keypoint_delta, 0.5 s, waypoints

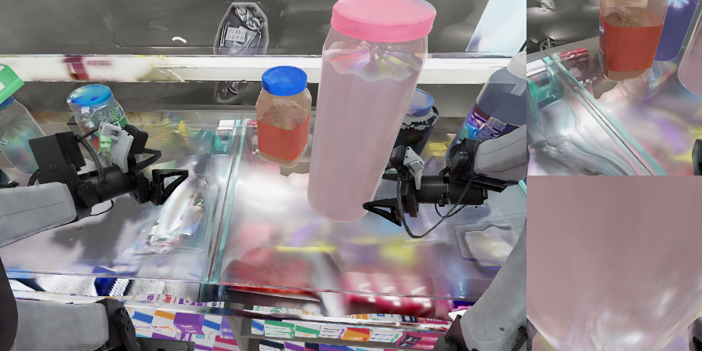R 230 498 424, -83 40 39, 41 -6 91, 98. L -212 402 422, 66 29 69, 73 -7 -68, 98. Camera 568, -3 72 69, 100 4 0

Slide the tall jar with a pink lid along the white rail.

R426494501496486497492503489 L499500501501501499501502499
